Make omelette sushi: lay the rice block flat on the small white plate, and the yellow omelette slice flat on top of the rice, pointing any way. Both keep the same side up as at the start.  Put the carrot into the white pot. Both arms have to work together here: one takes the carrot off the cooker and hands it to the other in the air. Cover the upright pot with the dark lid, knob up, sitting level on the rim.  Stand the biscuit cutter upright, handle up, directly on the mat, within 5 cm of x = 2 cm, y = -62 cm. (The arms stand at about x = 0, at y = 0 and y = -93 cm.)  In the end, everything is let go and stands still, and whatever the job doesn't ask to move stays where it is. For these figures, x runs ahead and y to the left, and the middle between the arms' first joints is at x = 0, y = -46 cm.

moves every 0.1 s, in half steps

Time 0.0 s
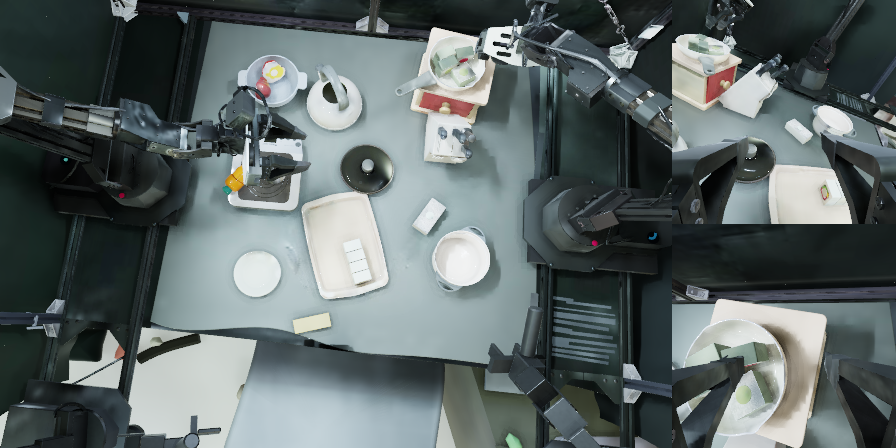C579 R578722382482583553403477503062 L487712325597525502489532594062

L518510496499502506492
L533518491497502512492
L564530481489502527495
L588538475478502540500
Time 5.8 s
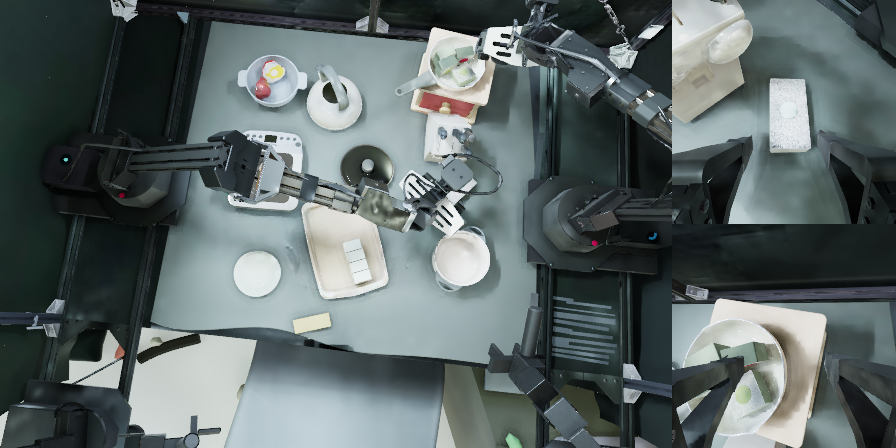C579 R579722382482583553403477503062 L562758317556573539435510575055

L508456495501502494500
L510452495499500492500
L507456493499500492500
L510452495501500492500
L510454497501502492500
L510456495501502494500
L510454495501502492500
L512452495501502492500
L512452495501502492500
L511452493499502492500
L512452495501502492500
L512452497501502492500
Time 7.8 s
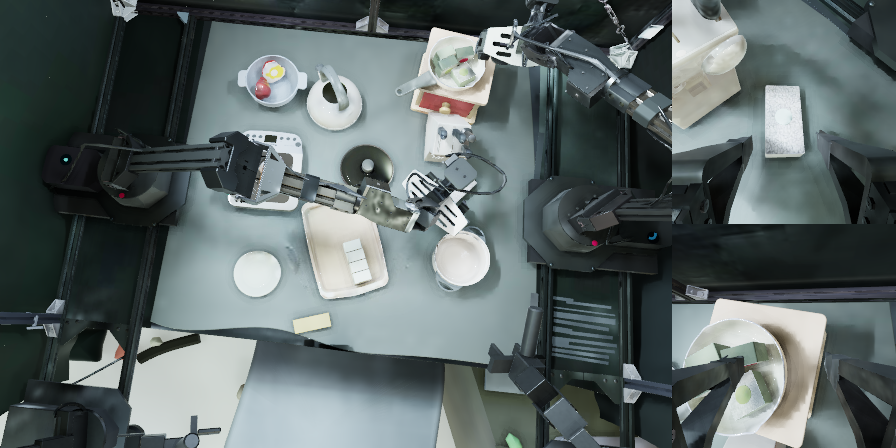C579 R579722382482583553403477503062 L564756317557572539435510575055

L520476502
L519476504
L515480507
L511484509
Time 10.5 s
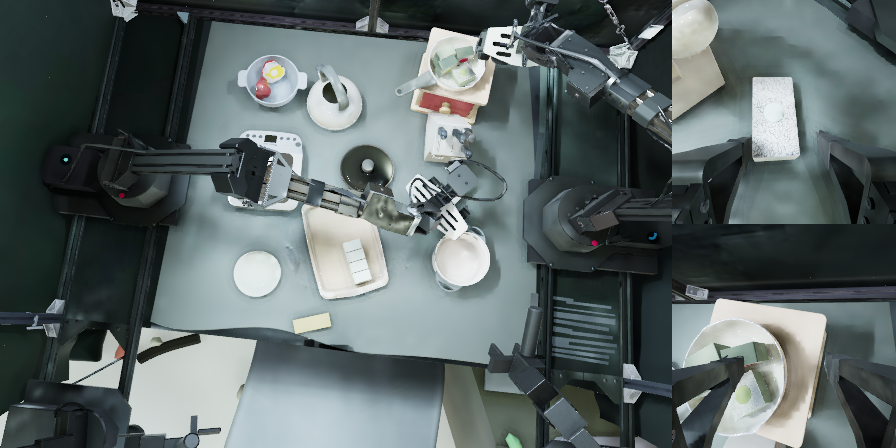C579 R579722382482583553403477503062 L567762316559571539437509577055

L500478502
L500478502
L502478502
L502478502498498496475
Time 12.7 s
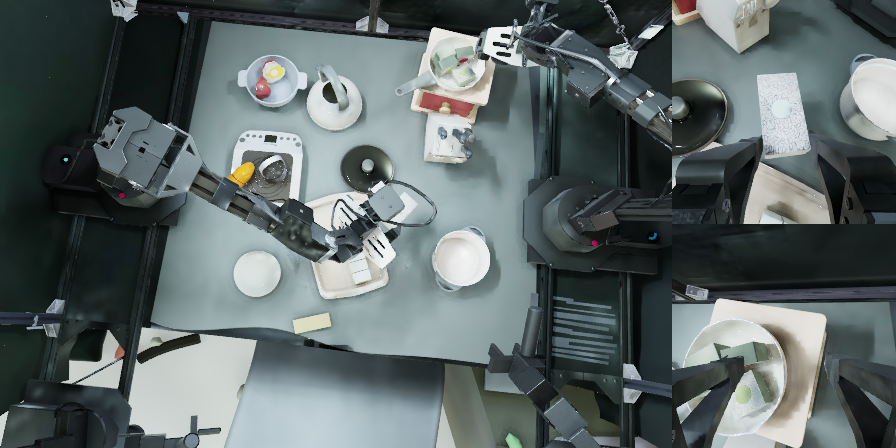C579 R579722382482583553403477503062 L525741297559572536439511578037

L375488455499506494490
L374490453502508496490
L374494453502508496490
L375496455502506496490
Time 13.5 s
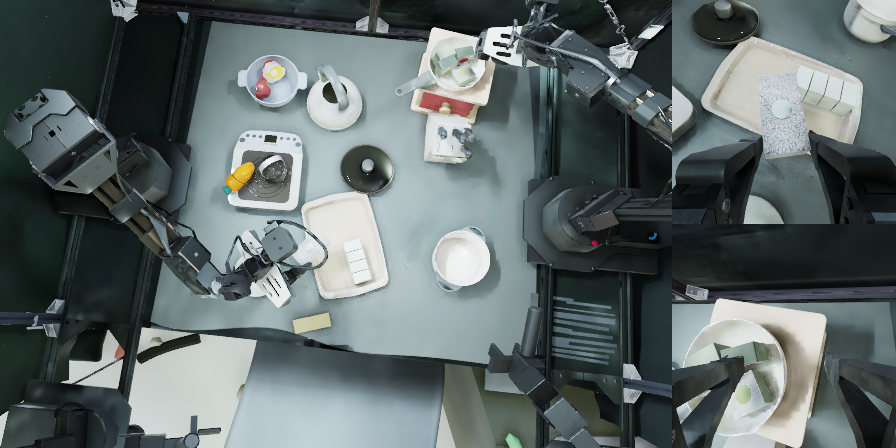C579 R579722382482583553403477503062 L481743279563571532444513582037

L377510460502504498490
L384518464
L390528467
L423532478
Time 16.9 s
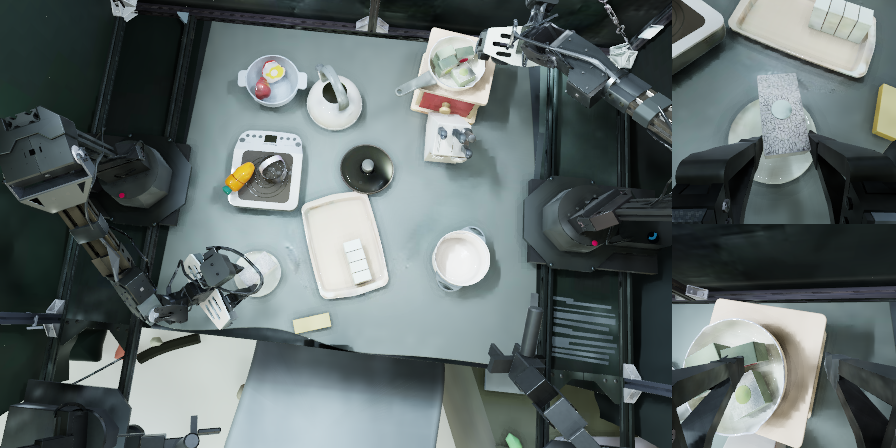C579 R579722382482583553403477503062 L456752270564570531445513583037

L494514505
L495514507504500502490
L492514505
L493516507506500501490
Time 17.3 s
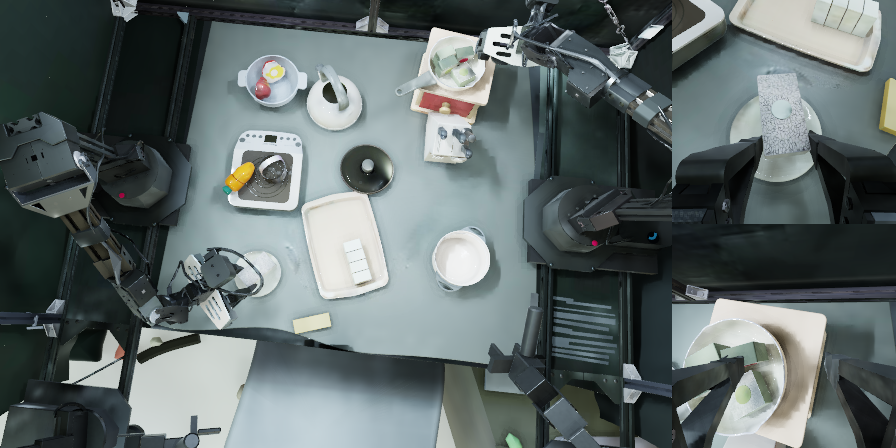C579 R579722382482583553403477503062 L455754271564570532445512583037

L492514505
L495514507
L495514507
L496510504
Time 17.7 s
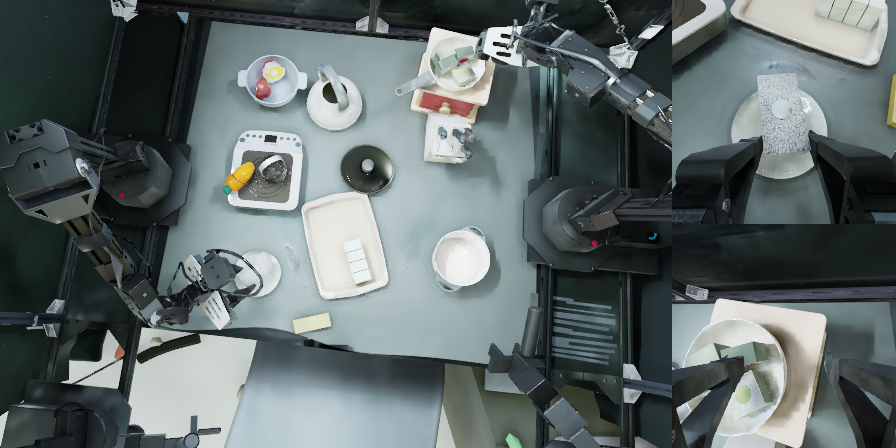C579 R579722382482583553403477503062 L454757271563570533445510583037

L498512504
L499514506
L497516508
L495516509
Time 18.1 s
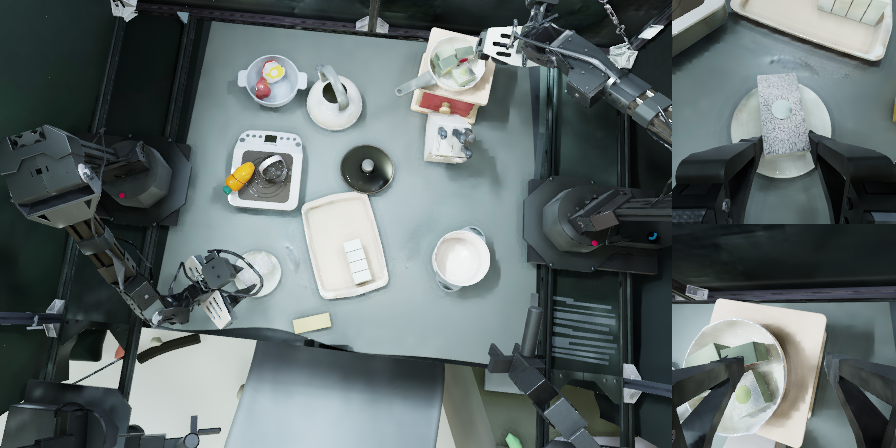C579 R579722382482583553403477503062 L454759271563570533445510583037

L495516507
L493516509
L500500500500500500490
L500500500
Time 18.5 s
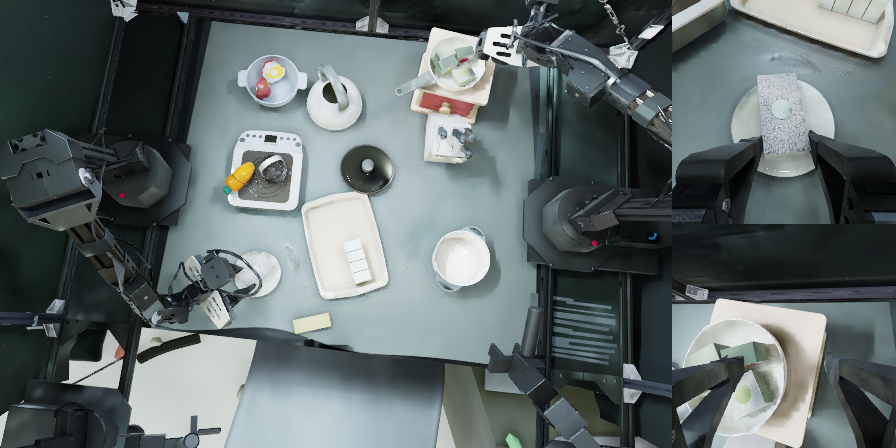C579 R579722382482583553403477503062 L454760271564570533446510583037

hold
hold
L498500502500500500514
L498502500500500500513
L500500502500500500509
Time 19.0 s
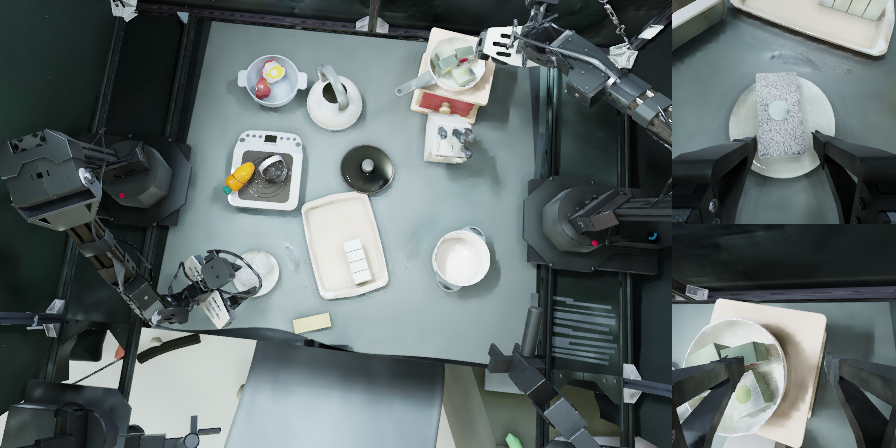C579 R579722382482583553403477503062 L454761271563570533446510583048

hold
L500500504
hold
L500482504
L500464504
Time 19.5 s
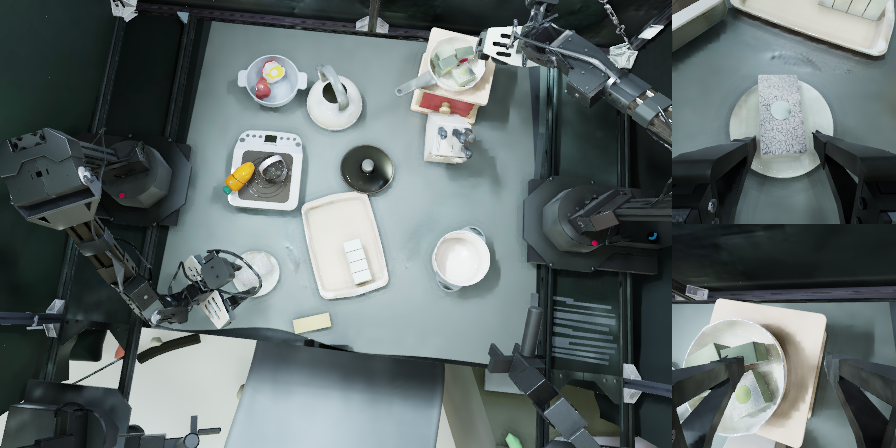C579 R579722382482583553403477503062 L453759271563570533446510583048

L508430495
L514404484
L544424457497508506506
L570458434497516514506
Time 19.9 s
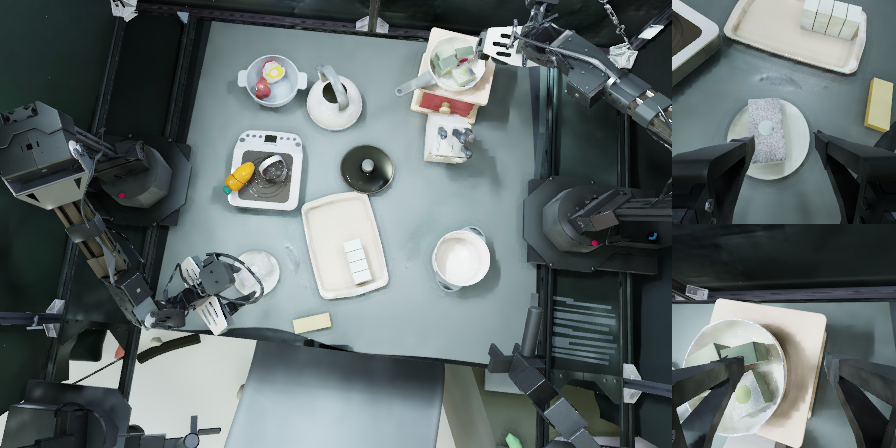C579 R579722382482583553403477503062 L457748267562572531450506586052

L588498420495526525500
L590526414493536531500
L584540419493536531500
L580540421493536529500
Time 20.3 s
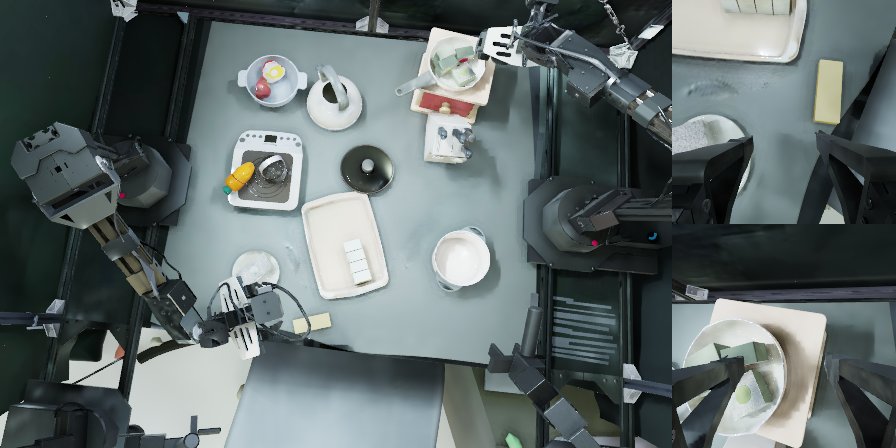C579 R579722382482583553403477503062 L470753253551584518470498595054

L564528437494524521500
L549518453493514513500
L529504469494506505500
L518494482
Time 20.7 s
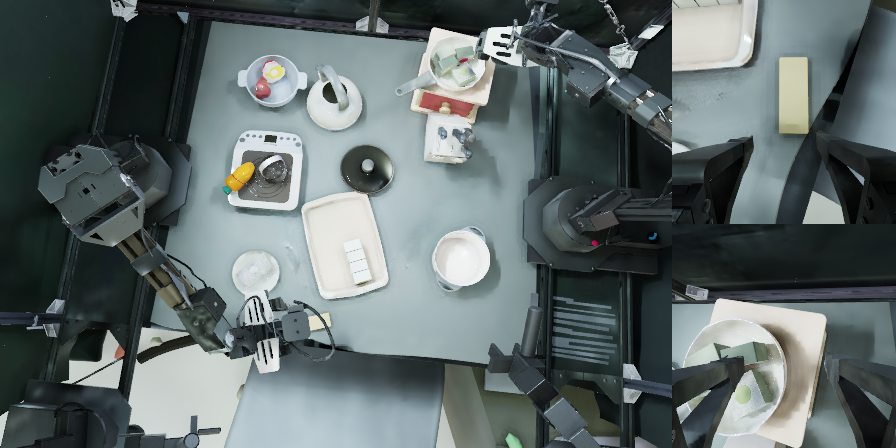C579 R579722382482583553403477503062 L477758247545589512479497598054

L513490491
L512488495
L512488495
L512490495
L512488495
L512488495
L512488495
L512488497
L512488497
L512486495
L512488497
L512488495
L512488495
L512488495
L510490495
L512488495
L512488495
L512488497
L512488495
L512490497
L512490497
L512488495
L512488495
L510490495
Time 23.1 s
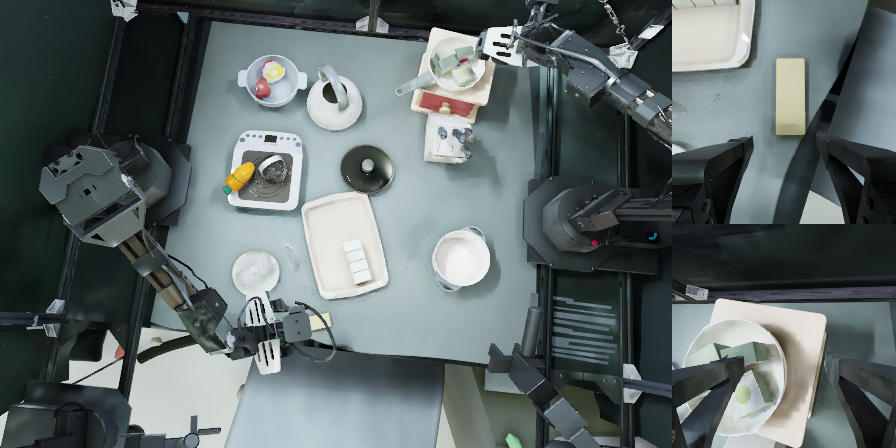C579 R579722382482583553403477503062 L477758246545589512479498598054

L508490497
L508492497
L508490495
L506492495
L506492497
L506492499
L510496497
L516498498
L516500498
L516502498
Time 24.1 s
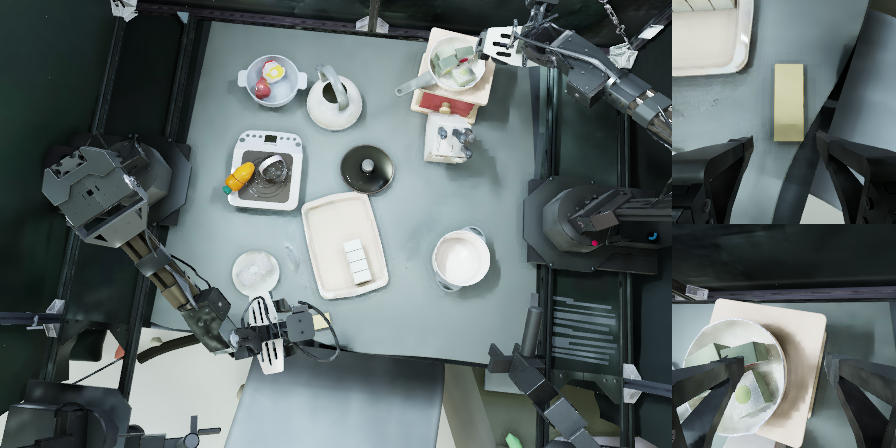C579 R579722382482583553403477503062 L478758246545589511479498598054

L516504500
L516504498
L518506500
L520504500
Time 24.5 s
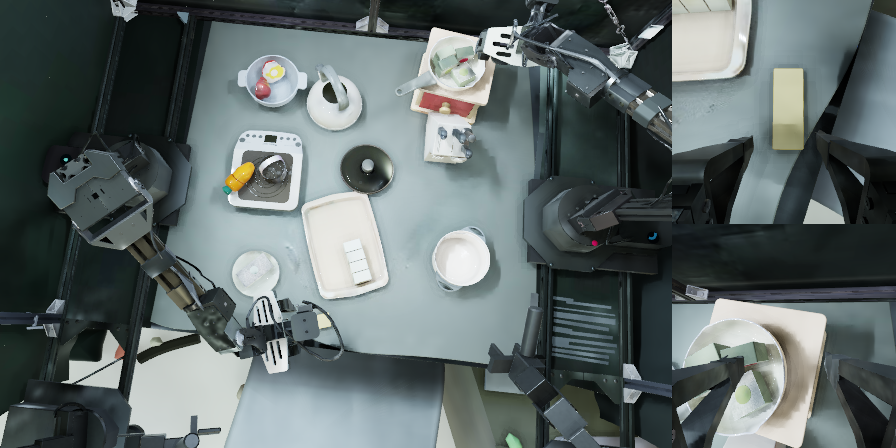C579 R579722382482583553403477503062 L480760246545589511479498598054

L518504500
L516506498
L516508500
L516506498
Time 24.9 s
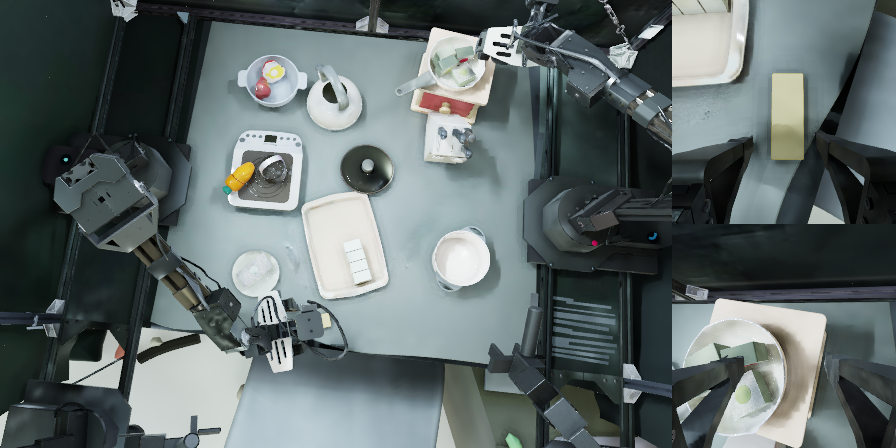C579 R579722382482583553403477503062 L482762247545589511479498598054

L514506501
L510510497
L510508497
L500500500
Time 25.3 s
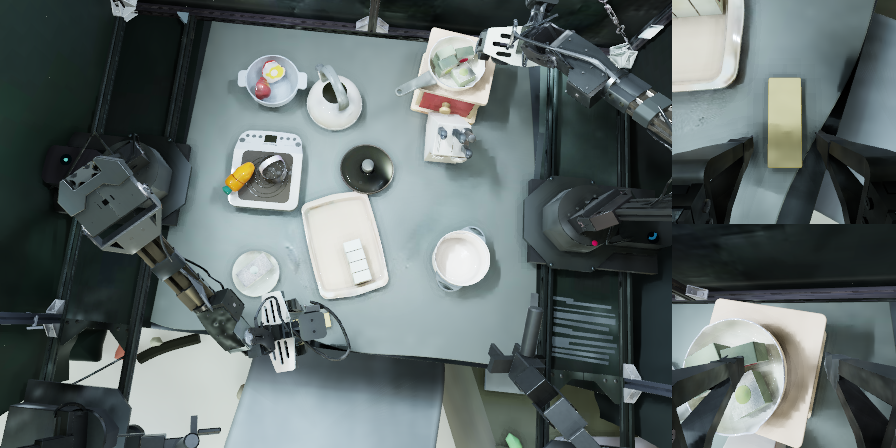C579 R579722382482583553403477503062 L484763246546588511480499598054

L500500500
hold
hold
L500500502500500500465
L500500500500500500465
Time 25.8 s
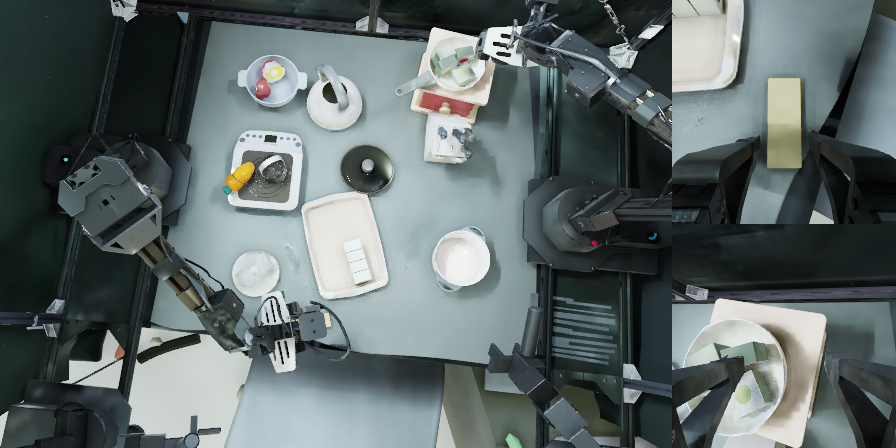C579 R579722382482583553403477503062 L484763246546588511479499598034

L500500502500500500479
L500502502500500500492
L500498502500500500492
L498502502500500500492
L500480502
L500460502
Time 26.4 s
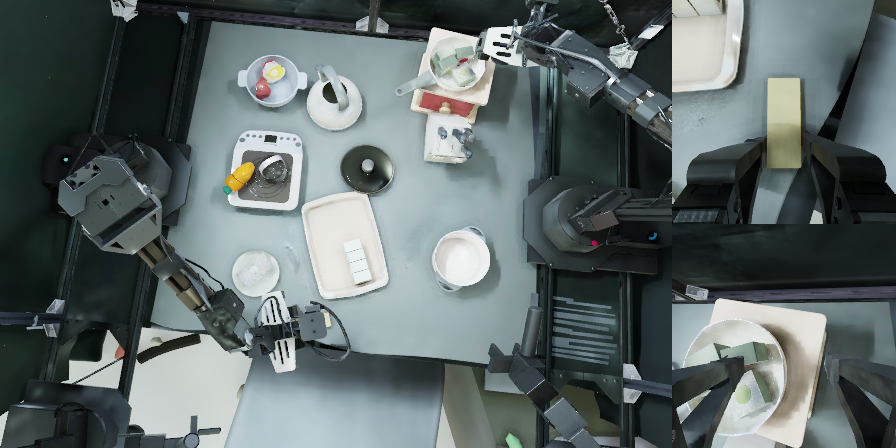C579 R579722382482583553403477503062 L484763247545589511480498598028

L487422511
L478388516
L448400544498478498490
L422424566498460498490
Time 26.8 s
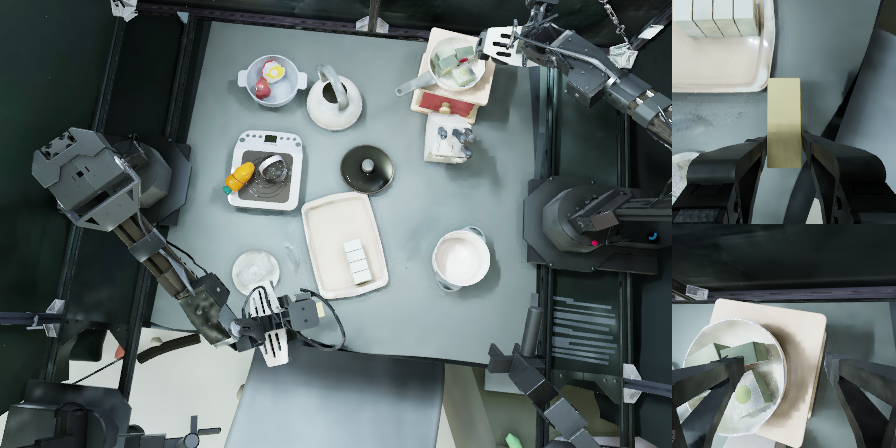C579 R579722382482583553403477503062 L479748252544588514471499596028

L399456577500446500490
L394476581500440500490
L396500581502450502490
L402514581502460502490
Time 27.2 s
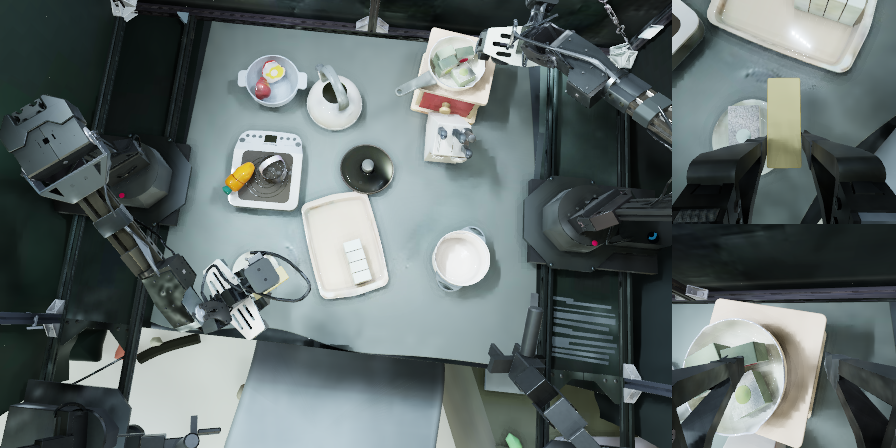C579 R579722382482583553403477503062 L464744265538589527442500582028

L430526558502478500490
L454534539502492500490
L478524518
L489510507
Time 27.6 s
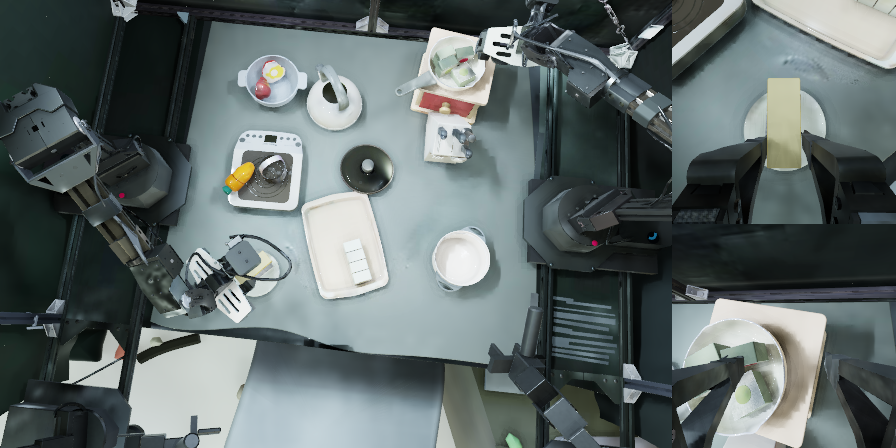C579 R579722382482583553403477503062 L455749272535589531434500575028

L492504503
L494502503
L494500503
L494502503
L494500501
L494502501
L496502502
L496502502
L494500503
L494500503
L496502502
L494502503
L494502503
L494500503
L496500502
L496500500
L496500500
L496502502
L496502502
L494502503
L496500502
L496500500
L494500503
L494508503
L494512503
L492514501
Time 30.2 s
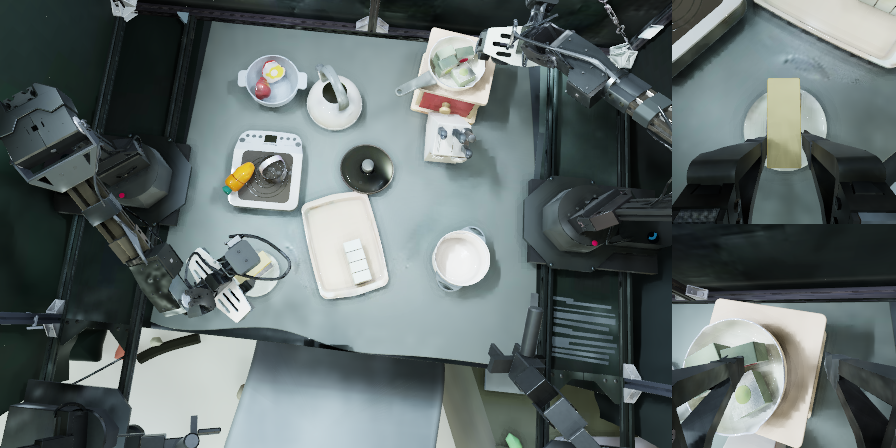C579 R579722382482583553403477503062 L455749272535589530434501575028

L490518503
L490522503
L490520505
L490520505
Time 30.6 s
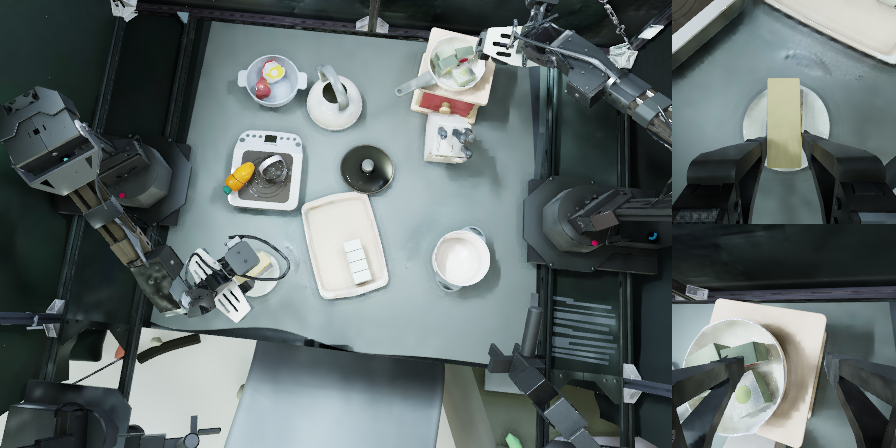C579 R579722382482583553403477503062 L454751272535589530434501575028

L490522503
L490520503
L490520505
L492520505
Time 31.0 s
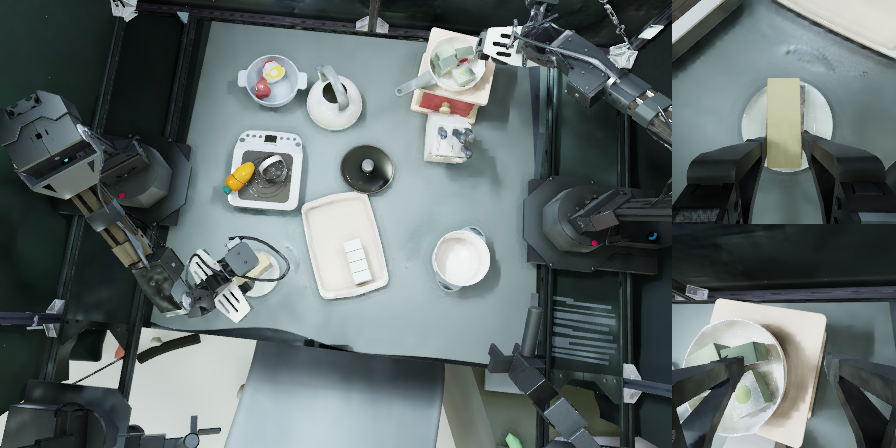C579 R579722382482583553403477503062 L454754272535589530434501575028

L494516505
L491518507
L489520509
L491516507
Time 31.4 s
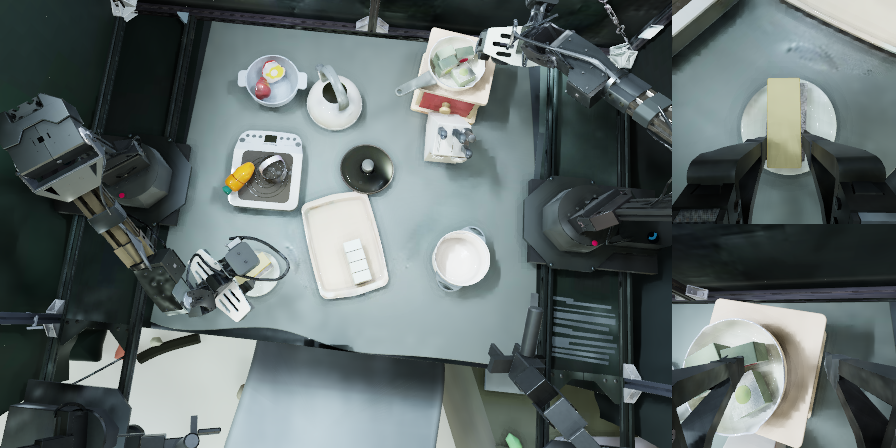C579 R579722382482583553403477503062 L454756272535589530434501575028

L488516505
L500500500500500500490
hold
hold
hold
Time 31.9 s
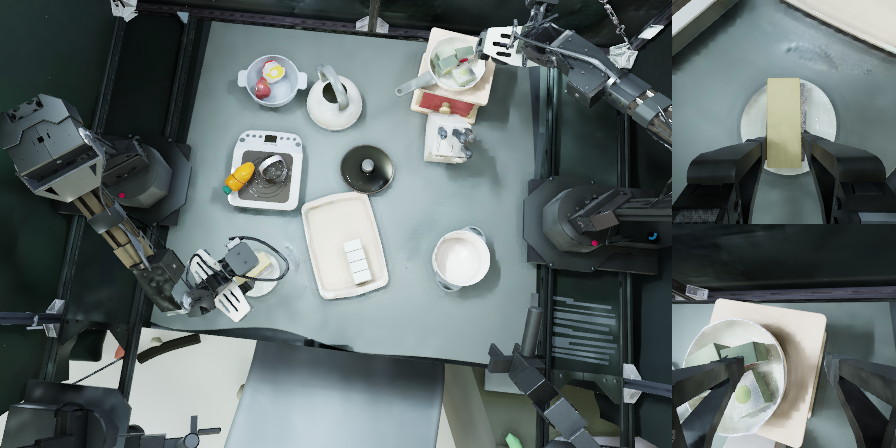C579 R579722382482583553403477503062 L454756272536588530434501575028

L498500500500500500517
L498500500500500500517
L500500500500500500511
hold
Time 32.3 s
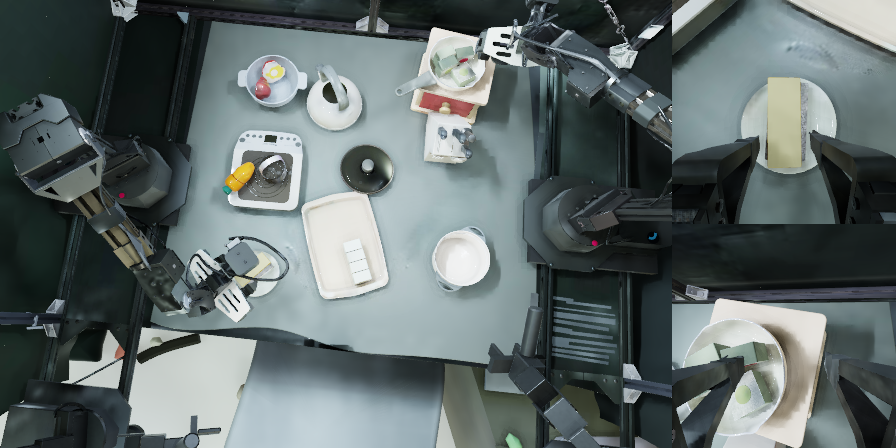C579 R579722382482583553403477503062 L453756272536589530434501575042

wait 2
L500482502
L500464502
L506434517
L509414531
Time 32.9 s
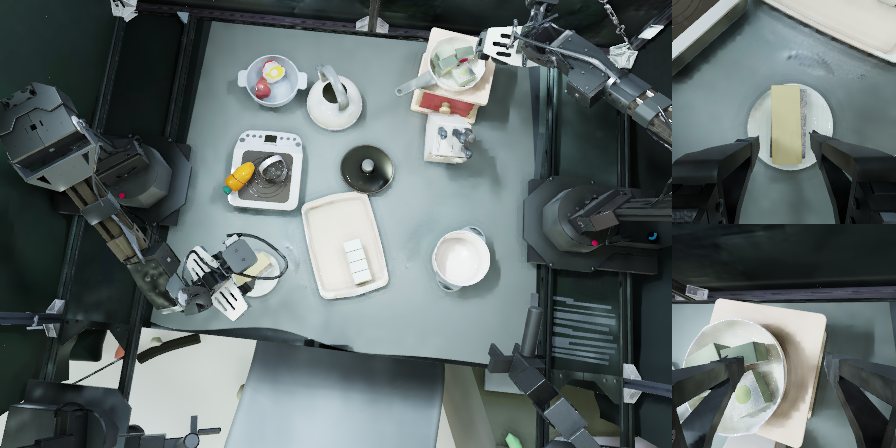C579 R579722382482583553403477503062 L453749274536589529435501576042

L519418566500500498500
L524430592502502496500
L528448614505504493500
L527460622509508493500
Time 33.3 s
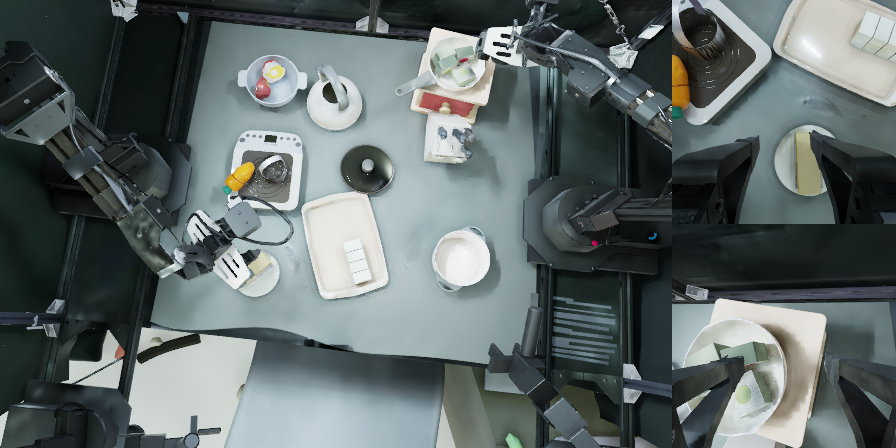C579 R579722382482583553403477503062 L458736289539587529438502578042

L527470624509510493500
L527474624509510493500
L529478622509510493500
L527482620509510493500
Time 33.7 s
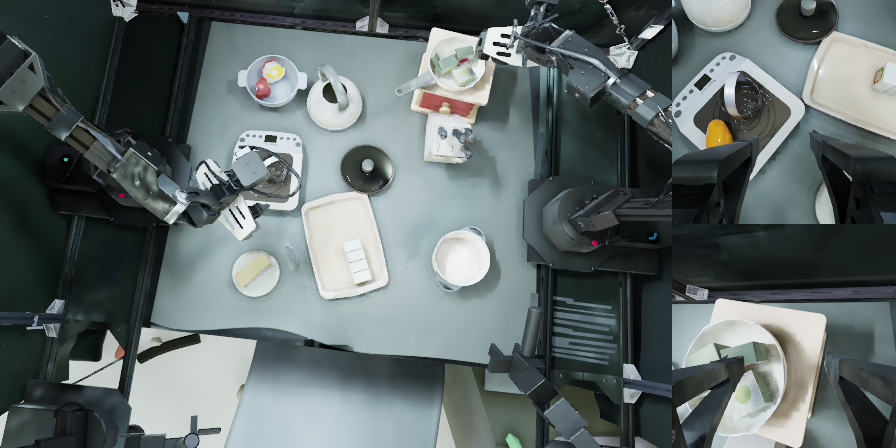C579 R579722382482583553403477503062 L463730308544585529443501582042

L524492616509510493500
L524500610507510493500
L516516579506506497500
L511530549
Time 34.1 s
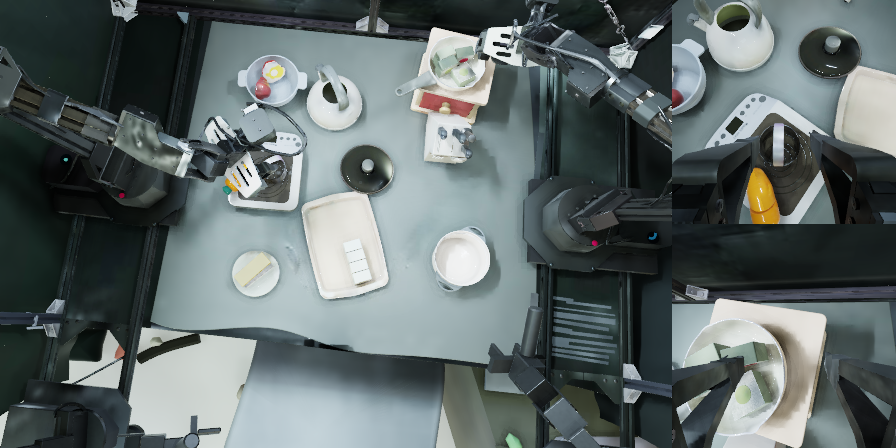C579 R579722382482583553403477503062 L467728327550581530447501585042

L504528520
L501520508
L498512502
L498512502
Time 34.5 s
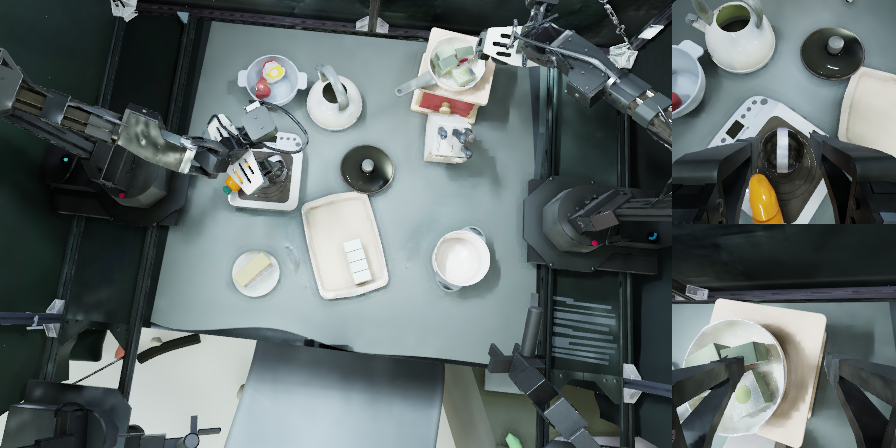C579 R579722382482583553403477503062 L468730329550581530448501585042

L498512502
L498512502
L498512502
L498512500
L498512502
L498510502
L498512502
L498510502
L498510502
L498510502
L498510502
L498510502
L498510502
L500510502
L498510502
L498508502
L498508502
L498508502
L498508502
L498508502
L498508502
L496520502
L496532502
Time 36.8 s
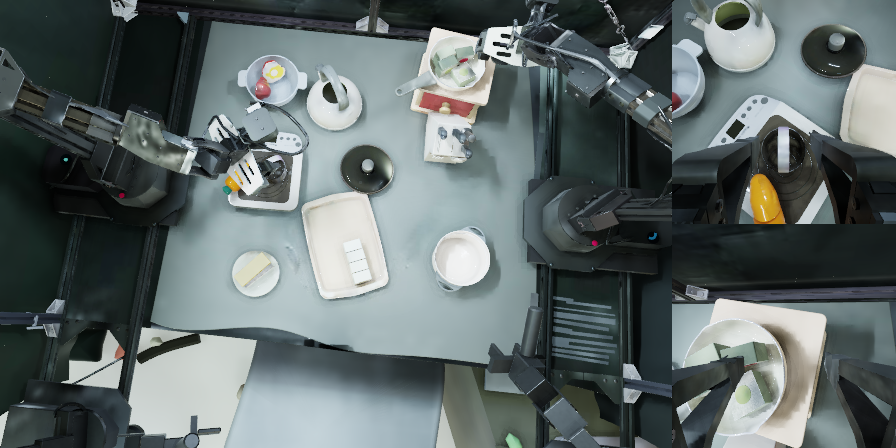C579 R579722382482583553403477503062 L468731329550581530449500586043

L496540502
L496544504
L496540504
L496536504
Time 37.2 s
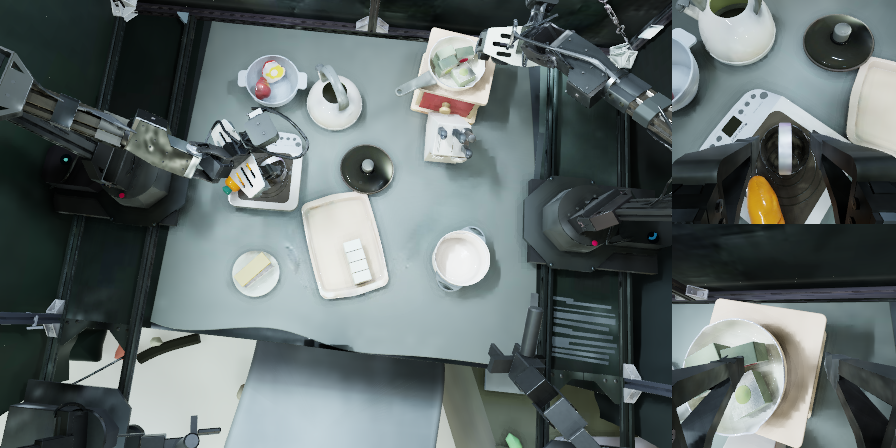C579 R579722382482583553403477503062 L467738329550581530449500586043

L496526502
L496516502
L496508502500500500460
L496508500500500500460
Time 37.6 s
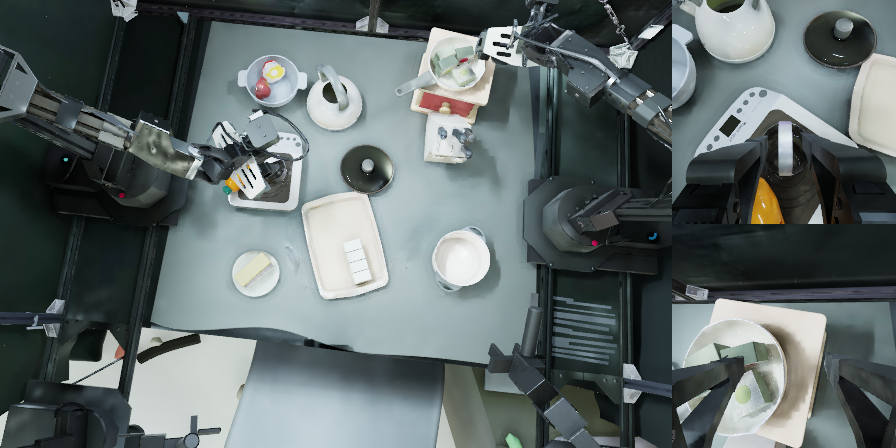C579 R579722382482583553403477503062 L467739329551581530449500586018

L496508502500500502472
L498506500500500502492
L498506502500498502493
L496506500500500502493
L498488500
L498470502
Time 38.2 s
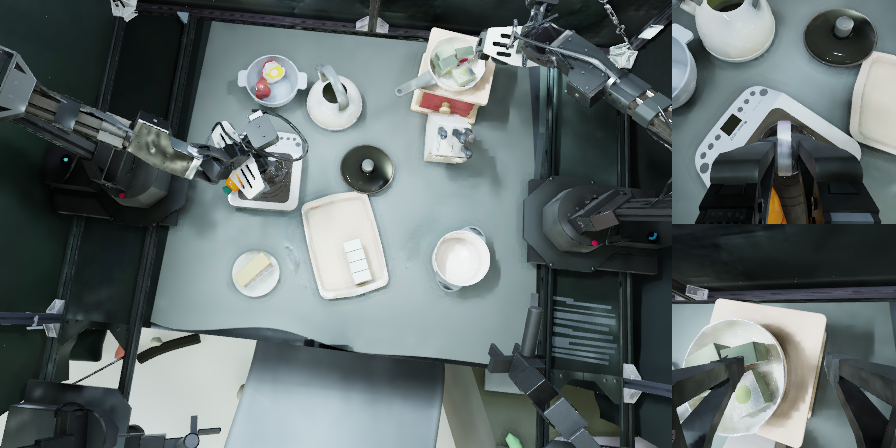C579 R579722382482583553403477503062 L467739329550581530449499586008

L530452495
L563438487
L596454478
L616472476498500498493
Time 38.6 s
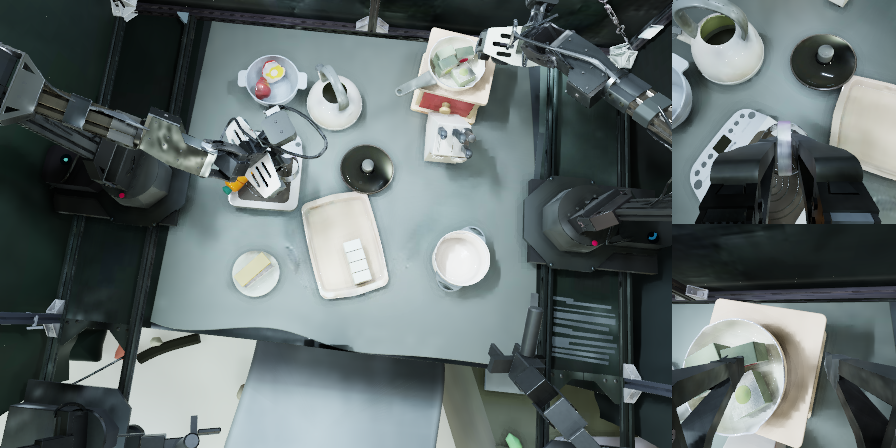C579 R579722382482583553403477503062 L478730327550581530449499586008

L624490473
L628498475500504498493
L630500472
L630502472498506498493
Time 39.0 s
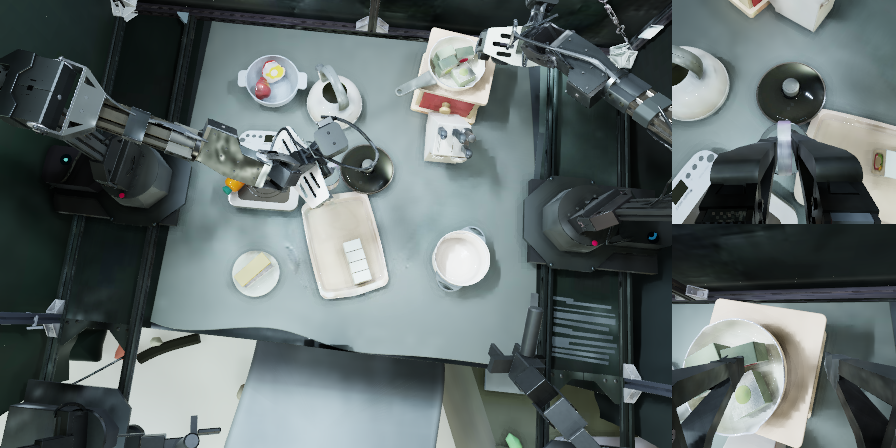C579 R579722382482583553403477503062 L497731323550582529451498587008

L630500472498506496493
L628500475
L628498475500504496493
L628498473
